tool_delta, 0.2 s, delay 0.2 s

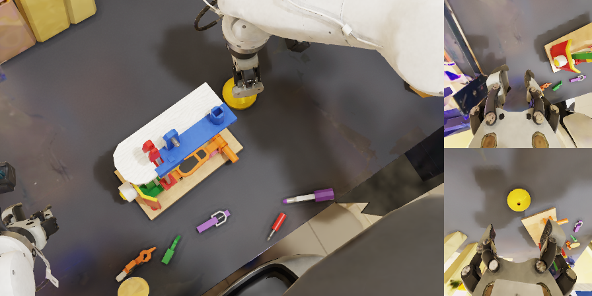R 38 882 399, 0 100 0, 24 0 -97, 98. L -317 824 107, -12 87 49, 97 -1 25, 30. Camera 1001, 0 96 27, 100 0 0

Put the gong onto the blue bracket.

R502500537500500501499 L500500500500500500501
